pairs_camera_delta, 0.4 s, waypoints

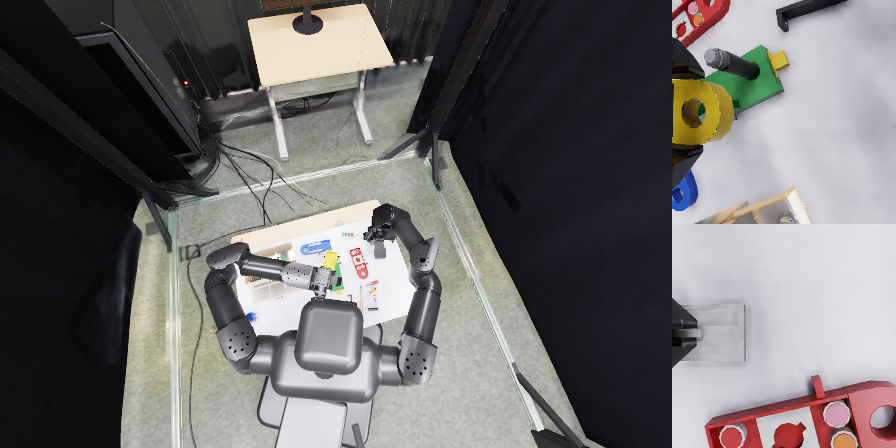R 181 88 1323, -2 38 92, -100 5 -4, 5. L -43 227 1131, 2 17 99, -98 -21 5, 52. Camera 1294, 2 -38 -92

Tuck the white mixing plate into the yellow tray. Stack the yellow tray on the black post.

R: position x=+0 y=+0 z=+0 rotation rx=+0.0 ry=+0.0 rz=-0.1 grip=-5 | L: position x=+25 y=-17 z=+8 rotation rx=+1.2 ry=-1.8 rz=-5.1 grip=-41
